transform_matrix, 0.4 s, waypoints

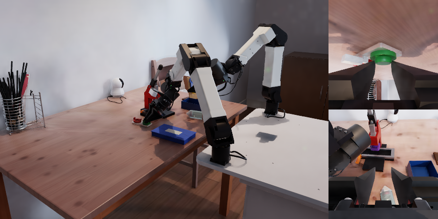R 317 -39 142, 88 4 -48, 3 -100 -4, 30. L 432 165 25, 45 58 -68, -78 62 1, 24. Camera -343 1109 502, 55 -77 -33, -81 -58 1
right matrix: 0.482 0.029 0.876 0.317 -0.018 -0.999 0.043 -0.039 0.876 -0.036 -0.481 0.142; gripper: 0.030
left matrix: -0.425 -0.784 0.451 0.432 -0.531 0.620 0.577 0.165 -0.733 0.006 -0.680 0.025; gripper: 0.024

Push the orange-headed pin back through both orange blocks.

right matrix: 0.482 0.029 0.876 0.317 -0.017 -0.999 0.042 -0.039 0.876 -0.035 -0.481 0.142; gripper: 0.032
left matrix: -0.423 -0.783 0.457 0.433 -0.527 0.622 0.579 0.165 -0.737 0.004 -0.676 0.015; gripper: 0.000
